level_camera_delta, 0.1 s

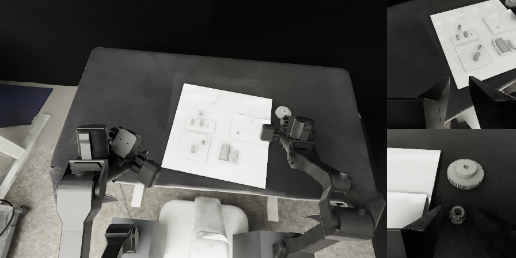R 359 821 398, 10 65 75, 99 0 -13, 36. L -133 617 227, 37 72 58, 85 0 -53, 22. Camera 854, 1 90 43, 100 -2 0

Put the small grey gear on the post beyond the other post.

R501507505500500500499 L500500500500500500499
